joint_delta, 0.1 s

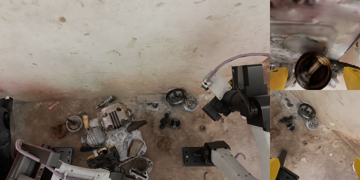R joints 7 56 76 -85 1 -39, 186 -321 257, 42 3 -91, 66 -70 28, 94. L joints -105 110 62 -68 -26 44, 14 106 26, 52 26 -81, -43 90 1, 70. Camera -27 -47 893, 35 2 -94, 0 -100 -2

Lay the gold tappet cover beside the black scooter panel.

L524501480525493515501
